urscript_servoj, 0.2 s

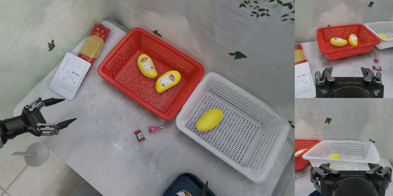R joints -106 73 31 127 13 -14 -2, 415 -215 156, 94 16 -29, 16 -99 -2, 102. L joints 124 -63 -70 -137 -34 36 25, 334 308 186, 77 -28 -57, -32 -95 3, 77. Camera 352 22 764, 26 17 -95, 57 -82 1
servoj([-1.8455, 1.2725, 0.5391, 2.2209, 0.2347, -0.2463, -0.0262]) # right
rq_move(0) # right
servoj([2.1640, -1.0995, -1.2295, -2.3851, -0.5929, 0.6287, 0.4404]) # left
rq_move(62) # left

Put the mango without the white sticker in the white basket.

servoj([2.0149, -1.0167, -1.1146, -2.3414, -0.6181, 0.7032, 0.3641]) # left
rq_move(63) # left
